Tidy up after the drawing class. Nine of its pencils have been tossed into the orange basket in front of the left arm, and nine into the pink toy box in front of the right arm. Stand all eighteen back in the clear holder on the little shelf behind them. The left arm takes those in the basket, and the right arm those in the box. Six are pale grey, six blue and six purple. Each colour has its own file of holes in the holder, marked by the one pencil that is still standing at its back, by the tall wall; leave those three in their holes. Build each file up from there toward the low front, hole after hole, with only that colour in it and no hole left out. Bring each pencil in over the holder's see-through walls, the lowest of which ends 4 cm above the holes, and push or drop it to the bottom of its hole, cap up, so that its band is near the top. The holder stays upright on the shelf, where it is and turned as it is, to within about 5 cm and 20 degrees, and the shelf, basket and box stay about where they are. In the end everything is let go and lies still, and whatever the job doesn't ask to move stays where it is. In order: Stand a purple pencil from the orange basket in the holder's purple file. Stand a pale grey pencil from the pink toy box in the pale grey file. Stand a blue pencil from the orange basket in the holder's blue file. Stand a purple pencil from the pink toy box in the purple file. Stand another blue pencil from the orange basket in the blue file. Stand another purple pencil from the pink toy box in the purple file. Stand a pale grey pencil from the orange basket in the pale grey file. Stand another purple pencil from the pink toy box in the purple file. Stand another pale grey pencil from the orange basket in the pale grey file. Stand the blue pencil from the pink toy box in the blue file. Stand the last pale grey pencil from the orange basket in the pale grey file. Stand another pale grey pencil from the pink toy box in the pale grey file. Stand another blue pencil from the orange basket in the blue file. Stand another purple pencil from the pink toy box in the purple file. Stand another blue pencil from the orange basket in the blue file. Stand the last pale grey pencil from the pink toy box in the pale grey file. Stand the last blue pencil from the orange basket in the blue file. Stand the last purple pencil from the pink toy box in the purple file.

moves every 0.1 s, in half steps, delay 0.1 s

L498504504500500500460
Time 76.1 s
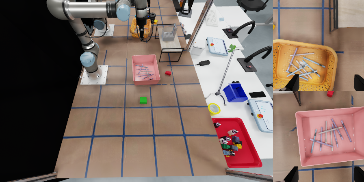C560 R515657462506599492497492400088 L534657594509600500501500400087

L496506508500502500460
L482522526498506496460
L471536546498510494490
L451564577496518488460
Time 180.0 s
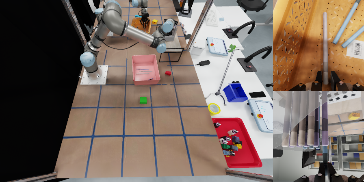C560 R588663540532534589406500534007 L529741633504594466401501488017

R502512500
R502514500
R502514500
R502514500
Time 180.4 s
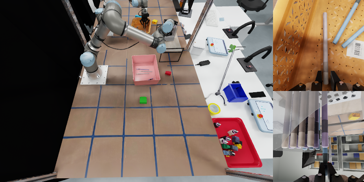C560 R588664540532534589406500534007 L529741633504594466401501488017

R500512500
R500512500
R500510500
R500508500
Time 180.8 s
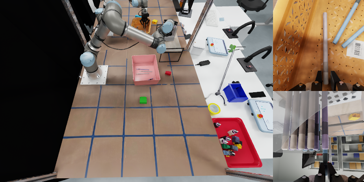C560 R588664540532534589406500534007 L529741633504594466401501488017

R502508500
R502506500
hold
hold
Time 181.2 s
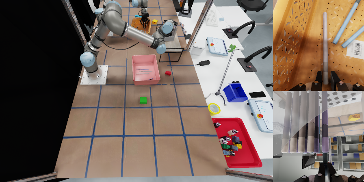C560 R588665540532534589406499534007 L529741633504594466401501488017

hold
hold
R500496500
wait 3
R498498500500500500514 L500500500500500500483
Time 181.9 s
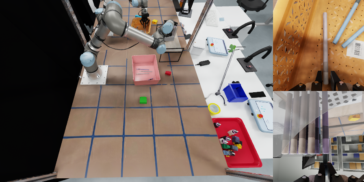C560 R588666540532534589406499534007 L529741633504594466401501488017

R498498500500500500511 L500500500500500500483
R498498500500500500511 L500500500500500500483
R500498500500500500511
R498496496500500500508 L500494500500500500493
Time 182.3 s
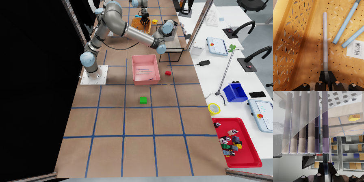C560 R588666540532534589406499534014 L529741633504594466401501488007

R496496492 L500488500500500500493
R488484470 L500458500500500500493
R479474450 L502428500
R457466417498498498500 L506378490500502498493
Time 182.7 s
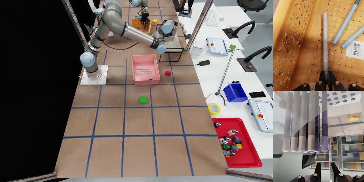C560 R588665539532534589406499534018 L529739633504594466401500488007

R436464387496498494500 L510338482498504498493
R412474363484496484500 L519308458496520488493
R394486349472494474500 L529288438492534480493
R384502350455488461500 L539290419488558464493
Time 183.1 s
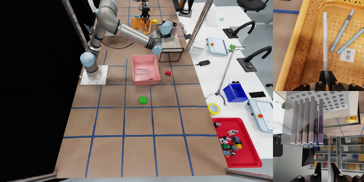C560 R581660526532535588406503533018 L530722631505594465400502491007

R378516352439482449500 L545296405483578450493
R378530360427474441500 L551312395483594434493
R378538364419468435500 L554326389481606422493
R378548370413460435500 L556338383485610412493
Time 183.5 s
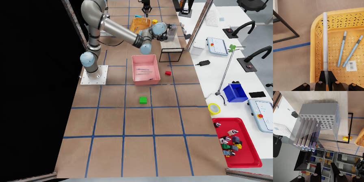C560 R567661509535548581407528524018 L535697621511590457404521519007

R380552374409456437500 L560348377487612404493
R380558376407450441500 L562356373491610398493
R380562378405446445500 L564360369495608394493
R382568380405442451500 L566366365498604388493
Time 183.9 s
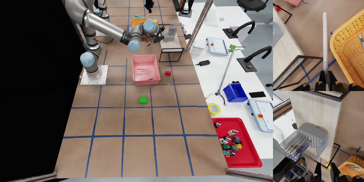C560 R553667493538565565417556492018 L543679607521580444437555555007

R382572382403438455500 L568372361500600384493
R384578386403434461500 L570378357504594380493
R386582388404432465500 L572382353508590378493
R388588390406428473500 L574390349512584374493
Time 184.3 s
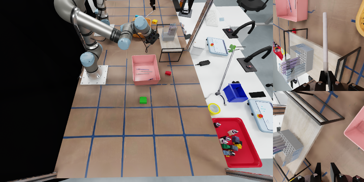C560 R539675479539580545437559450018 L551663590531568433496571570007

R388592392406426479500 L576396347514578372493
R391600393408426485500 L578402341518572370493
R393606397410426491500 L578408337520566368493
R393622401420430495500 L584414325520558376493
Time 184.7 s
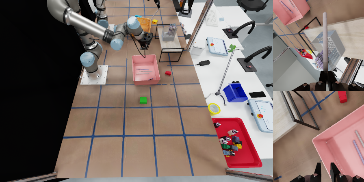C560 R526686466537590523463537415018 L561650572539553425554553566007

R395634403428436501500 L587418315520550384493
R405648413446452503500 L591430305515536410493
R413660423460466503500 L593440299511526432493
R435650441476478502500 L585458315507516458493
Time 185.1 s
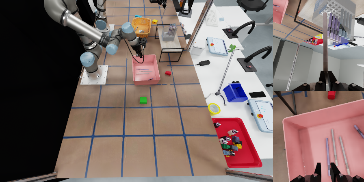C560 R513702454535594504488509401018 L571640551545539420583514553007

R451640459486488502500 L576474335504508476493
R470604474492494502500 L556486377502504488493
R482574486 L539494413500502494493
R490546492 L523500448
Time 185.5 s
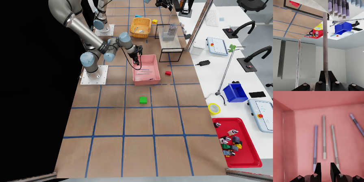C560 R507718449534594499495501400018 L581636531546535418587501549007

R494526496 L514502472
R496514498 L508504486
R498508498 L504504492
R500506498 L502504496
